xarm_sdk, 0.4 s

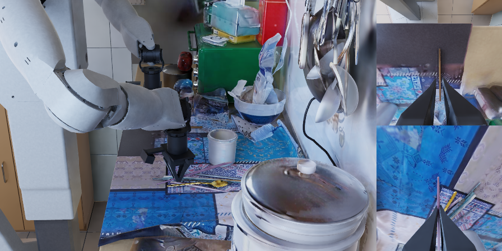R 412 -189 53, 0 1 -100, -36 93 1, 5. L 330 256 80, 0 0 -100, 1 100 0, 14. Camera 399 -1477 809, 3 91 -42, 100 -3 0
right.set_servo_cartesian([412.0, -189.5, 53.5, 179.6, 0.0, -158.7])
right.set_gripper_position(43)
left.set_servo_cartesian([329.5, 255.6, 80.1, 179.7, -0.1, 179.4])
left.set_gripper_position(130)

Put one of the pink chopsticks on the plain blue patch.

right.set_servo_cartesian([411.3, -193.1, 54.1, 179.9, -0.3, -159.2])
right.set_gripper_position(0)
left.set_servo_cartesian([330.5, 252.6, 80.0, 179.7, -0.1, 179.4])
left.set_gripper_position(140)
